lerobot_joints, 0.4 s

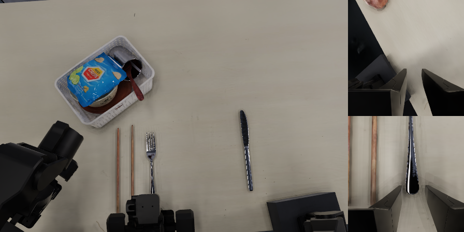R joints 85 122 72 -42 22 92, 94 49 22, 37 -7 -92, -12 -99 3, 28. L joints -29 79 56 -85 -19 -82, 156 276 145, -10 43 -90, 74 -57 -35, 19. Camera 122 -5 769, 26 -4 -96, -17 -99 0
{"right_j1.pos": 85.0, "right_j2.pos": 122.4, "right_j3.pos": 72.0, "right_j4.pos": -41.8, "right_j5.pos": 22.1, "right_j6.pos": 92.0, "right_grip.pos": 33, "left_j1.pos": -29.3, "left_j2.pos": 79.2, "left_j3.pos": 56.3, "left_j4.pos": -85.2, "left_j5.pos": -19.0, "left_j6.pos": -81.9, "left_grip.pos": 22}

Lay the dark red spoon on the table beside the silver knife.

{"right_j1.pos": 85.5, "right_j2.pos": 121.2, "right_j3.pos": 73.2, "right_j4.pos": -44.6, "right_j5.pos": 22.5, "right_j6.pos": 92.3, "right_grip.pos": 34, "left_j1.pos": -29.3, "left_j2.pos": 79.2, "left_j3.pos": 56.3, "left_j4.pos": -85.2, "left_j5.pos": -19.0, "left_j6.pos": -81.9, "left_grip.pos": 22}
